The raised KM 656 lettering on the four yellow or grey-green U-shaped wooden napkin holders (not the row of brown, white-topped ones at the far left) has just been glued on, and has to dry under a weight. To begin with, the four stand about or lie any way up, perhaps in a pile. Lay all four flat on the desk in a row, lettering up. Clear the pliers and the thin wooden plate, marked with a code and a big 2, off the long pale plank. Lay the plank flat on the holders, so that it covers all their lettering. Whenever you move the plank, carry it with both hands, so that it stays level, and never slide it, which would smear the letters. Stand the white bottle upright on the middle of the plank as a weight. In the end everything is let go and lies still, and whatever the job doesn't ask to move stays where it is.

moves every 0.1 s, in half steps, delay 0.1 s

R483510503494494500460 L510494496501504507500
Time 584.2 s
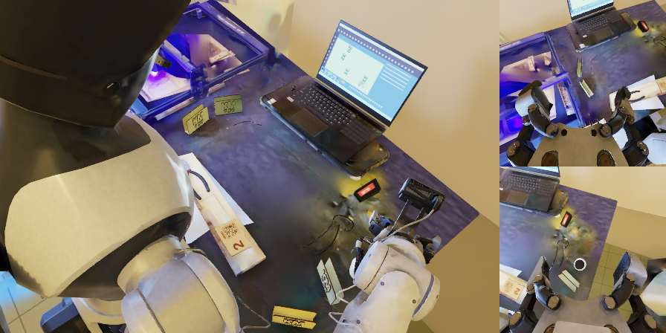C554 R588667332548555568582499443121e515662231 L446657465583551520525497403121e358663395

R466520509492488500460 L518488493503508514500
R449530512486484500470 L531486486506512520500e466430551
R442534510483482500489e506474480 L537490483507514524500e462412558
R439534513483480500500e510466479 L537504480506516528500
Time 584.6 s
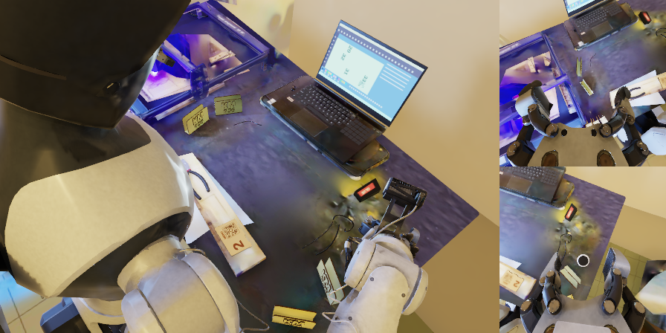C554 R582670334544559568586496448081e515661230 L449654464580557518521501402121e355656401

R439536513482480502500 L538508481504516527500
R439536513482480502500 L532520484506516525500e495420551
R439534513483480500500 L525530489506516525500e495420542
R441532512483480500500 L513544490504514527500
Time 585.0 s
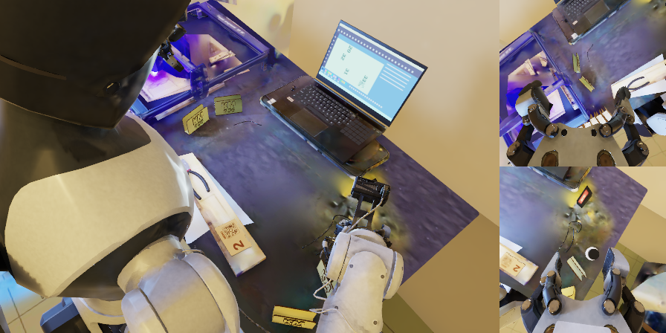C554 R569678337534568565592491462079e517656227 L456656460570570512509508401121e352640412

R441532512483480500500e528460494 L508546494504514527500
R442532513484480499500e533458498 L507546496504514527500
R441534512482480499500 L506546497506514525500
R442532513483482500500 L503546497504514524500
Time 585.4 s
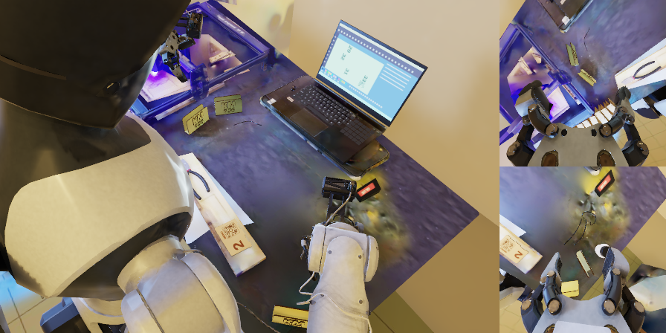C554 R557685340525575561596488476079e522650226 L458665458556582508497512401121e354627420

R442528516484482499500 L499546499504514527500
R441528517486480500500e524508530 L497546500506514525500
R438528517484480501500e526506534 L497546500506514525500
R443530512483480500500 L497548500504514527500
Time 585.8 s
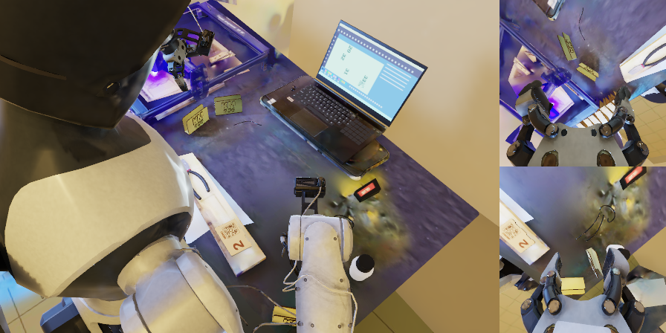C554 R542694342516584552599485493079e526652232 L459675458540591507484514402121e361613427

R441528517486480500500 L497548500504514527500
R439530519486480500500 L496548499504514527500
R436530519486480500500e523514548 L496546499506514525500
R439532516484480501500e533496549 L496546499506514525500e567464521
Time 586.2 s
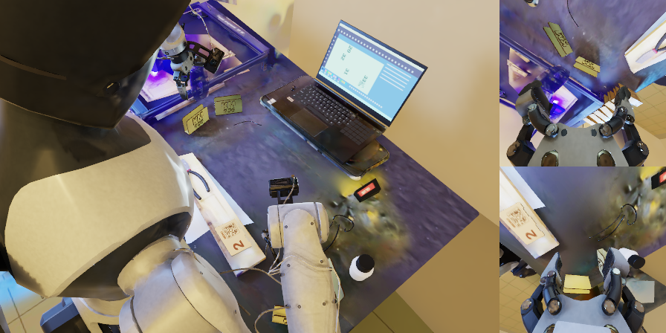C554 R529701345509589544599486508079e529657241 L458684458524597507471514405121e372599432

R445532513483480500500 L496548501504514527500
R445530516484480499500 L500546500506514525500
R443530514484480499500e547470566 L499544499506514525500
R445530513484480499500 L499544499506514525500
